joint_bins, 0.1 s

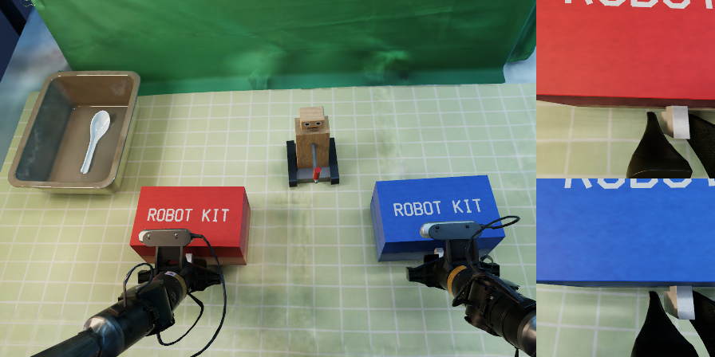R joints 25 81 -26 -57 12 74, 281 -218 43, 54 5 -84, 8 -100 -1, 32. L joints -27 77 -23 55 17 -78, 261 231 44, 54 -1 -84, 1 -100 1, 32. Camera -2 5 851, 49 10 -87, 5 -100 -8

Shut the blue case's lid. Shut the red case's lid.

128 128 128 128 128 128 81 128 128 128 127 128 129 83
